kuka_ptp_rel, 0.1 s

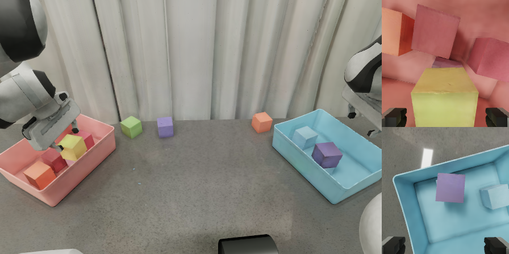R joints -43 21 15 -128 -10 148 -71, 483 -503 233, 0 -1 -100, 99 10 0, 76. L joints 12 46 6 -98 -26 130 10, 597 412 137, -10 -29 -95, 95 -32 0, 77. Camera -47 54 717, 75 -6 -65, -9 -100 0

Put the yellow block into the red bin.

R: GRIP(78.0)
L: PTP_REL {A1 -3.05, A2 -3.37, A3 2.37, A4 -3.67, A5 2.60, A6 3.30, A7 -2.48}
L: GRIP(78.0)
